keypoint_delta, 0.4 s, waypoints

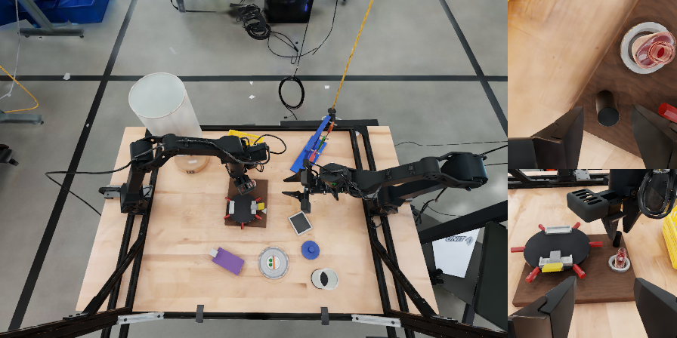R 108 800 295, -89 43 12, 12 -1 99, 39. L -67 883 358, 1 100 0, 46 -1 -89, 31. Camera 932, -1 91 41, 100 1 0

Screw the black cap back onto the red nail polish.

R500500499499499497501500506 L500508498497501505501501497
